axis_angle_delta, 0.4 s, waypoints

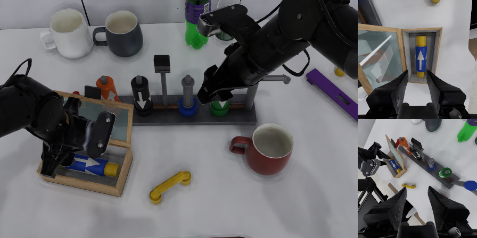R 327 -59 221, 11 47 -88, 65 -70 -29, 49. L 276 208 94, 15 4 -99, -97 21 -14, 42. Camera -23 -13 719, 50 3 -86, 2 -100 -2

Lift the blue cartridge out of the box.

right position: 0.0 0.0 0.0; rotation: -0.79 -0.39 0.47 0.1; gripper: 5.0
left position: -0.8 0.1 -0.6; rotation: -0.04 0.96 -0.29 3.3; gripper: 4.3
